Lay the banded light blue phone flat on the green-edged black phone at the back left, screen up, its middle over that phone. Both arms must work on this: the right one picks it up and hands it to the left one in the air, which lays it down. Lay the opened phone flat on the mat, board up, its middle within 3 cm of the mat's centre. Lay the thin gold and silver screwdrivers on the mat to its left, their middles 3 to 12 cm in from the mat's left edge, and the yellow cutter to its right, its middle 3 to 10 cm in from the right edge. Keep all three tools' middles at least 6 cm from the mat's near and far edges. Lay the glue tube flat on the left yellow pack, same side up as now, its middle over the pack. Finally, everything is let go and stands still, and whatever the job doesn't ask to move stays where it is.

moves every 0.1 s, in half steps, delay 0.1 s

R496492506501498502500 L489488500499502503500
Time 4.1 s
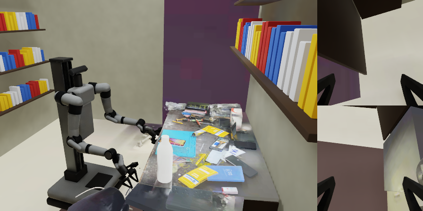C520 R464746559565567463468479408090e357692609 L512745699575566492468525409089e398692724

R489484510503496503500 L475476496498506507500
R476466523506492506500 L449448494498514513500
R462458537510490509500 L425440497497518522500
R454446546510486511500 L414428496496520525500
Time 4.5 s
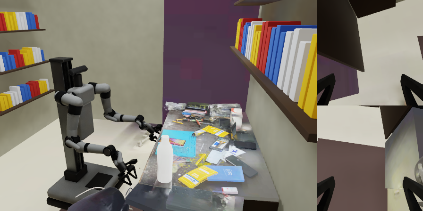C520 R461740562564569467472481406090e354692608 L506736697570570487462521410089e395692729

R451442549511484513500 L413424499496520525500
R449438548512484515500 L411422495496520525500
R449436548513486514500 L409424494497520527500
R449434541513488512500 L413420494497518527500
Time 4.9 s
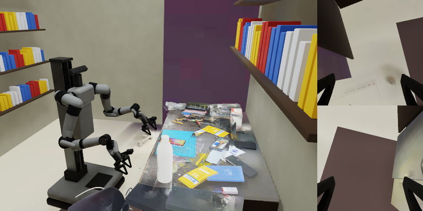C520 R452728574560578482485488402090e346691604 L490720697555580476448510415089e393689740

R452434544511486513500 L420414494498518524500
R453434546512486515500 L435402491505518520500
R456430543511486513500 L442384503508526516500e551364584
R476446521505494507500 L461404509508518512500e530380555
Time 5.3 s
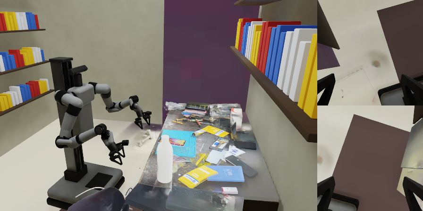C520 R442716585553585495495497400090e343688600 L475706694538587468437498422089e397680749

R492470503 L489440512512502504500e510418516
R481460511503496508500e485428486 L478440503507510508500
R479464514503494508500e483424481 L474452498505510509500
R492470501 L491464503510498503500
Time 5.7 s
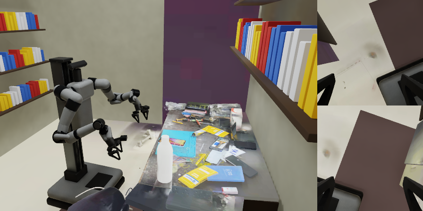C520 R439709588550587500499500400090e340678598 L470694695530590469431498427089e401663755

R485452505498496507500 L483438500506510504500
R479462514501496510500 L477446493503510508500
R494470506 L489464500510498505500
R489452510499494504500e490418478 L480442498506508504500
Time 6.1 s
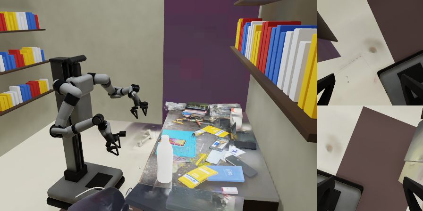C520 R437702589547588501502500400090e339666596 L468686695527592472429500430089e402650757

R484458508498494507500e487412475 L476448498505508507500
R493470498 L490462501511498502500
R489450504498496505500 L484438502508510506500
R485454505498496507500 L477444495505508509500
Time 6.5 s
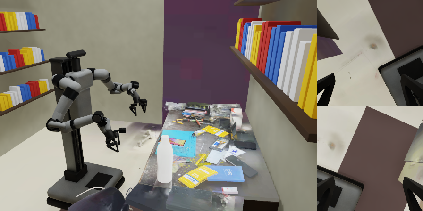C520 R435697591545589503505500400090e337654593 L464679695522594474426499433089e402640758

R495468504e492420490 L496458501511498500500
R489450510500494506500e497416484 L483438500508508504500
R484452503498494507500 L473448497505508509500
R499462498 L492460503511498502500
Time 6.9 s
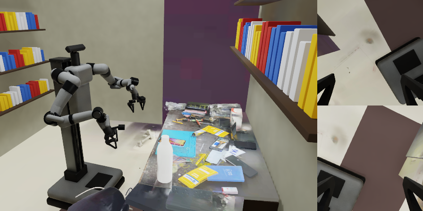C520 R432691594541591505509501400090e336642591 L461671694517596476422498437089e404628759

R487450507498494507500 L484438502508508506500
R484456508499496509500 L479444495505508507500
R498466505 L497456499510498499500
R491448510499494504500 L484448497510508503500
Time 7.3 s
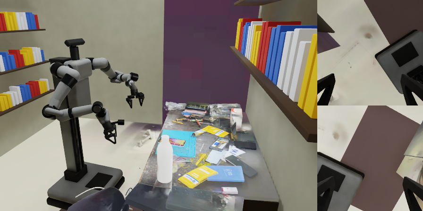C520 R431684595538592505512500401090e336631589 L459663694514597480420499440089e406614759

R485454505498494507500e498418488 L475454494509504507500
R486430513498492507500 L485428499510512503500
R487450507498496505500 L487448498511506500500
R490438508498494505500 L490462495508512499500
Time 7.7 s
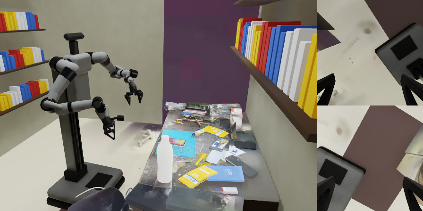C520 R429677597534594507516501401090e336619587 L455656693509598484416499445089e408603759

R483432512497490510500 L485476488507520502500
R486430513496490508500e511472488 L482482485504524505500e532412508
R491430505496492506500 L499484490503526497500e532400508
R485430505494490508500 L505490490502530495500
